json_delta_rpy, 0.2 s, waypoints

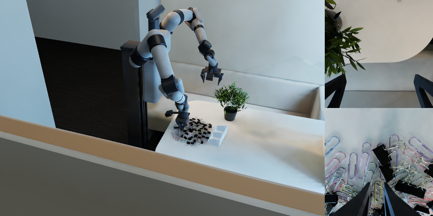R 233 -65 16, -1 -2 -100, -1 100 -2, 17. L 341 192 224, -2 2 -100, -100 -3 2, 89. Base. Camera 642 -1595 1248, -27 78 -56, 94 33 0

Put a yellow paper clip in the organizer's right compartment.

{"right": {"position": {"x": 3.5, "y": -0.1, "z": -1.0}, "rotation": {"roll": 0.0, "pitch": -0.3, "yaw": -0.1}, "grip": 0.20}, "left": {"position": {"x": -0.1, "y": 0.0, "z": -0.1}}, "base": {"forward": -0.2, "left": 0.0, "turn_left": 0.0}}
